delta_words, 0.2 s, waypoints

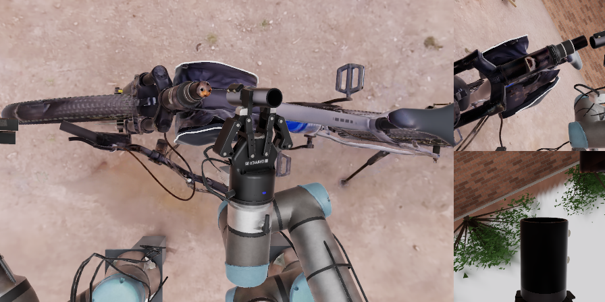R 77 597 115, 2 -35 94, -91 -40 -13, 29. L -348 724 73, 93 36 -1, 31 -82 -48, 54. Camera 1610, 5 100 5, 100 -5 0

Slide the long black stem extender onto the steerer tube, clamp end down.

R left 45 up 13 near 3 tipaway 9 ccw 2 tipright 3 close 29 L right 0 tipaway 0 open 1
